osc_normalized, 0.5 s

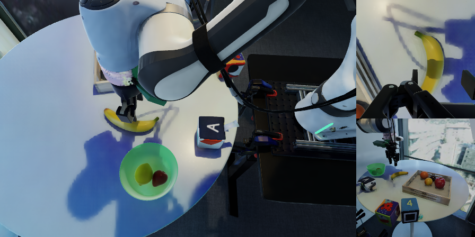R 597 106 126, 1 -1 -100, 13 99 -1, 64. Camera 465 406 676, 2 -45 -89, -100 -7 1

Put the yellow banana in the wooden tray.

[0.088, -0.007, -0.027, -0.004, -0.001, -0.018, -0.46]
